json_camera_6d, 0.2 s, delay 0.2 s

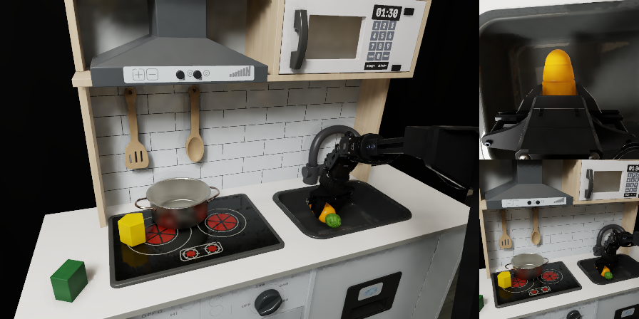R 180 105 672, -12 76 64, 96 -9 28, 35. Camera 419, 4 -92 -40
{"arm": {"position": [0.180, 0.105, 0.672], "rotation": [-0.270, -0.641, 0.719, 0.956, -0.088, 0.281], "gripper": 0.035}}

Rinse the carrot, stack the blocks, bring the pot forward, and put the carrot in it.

{"arm": {"position": [0.182, 0.127, 0.681], "rotation": [-0.270, -0.628, 0.730, 0.957, -0.088, 0.278], "gripper": 0.024}}
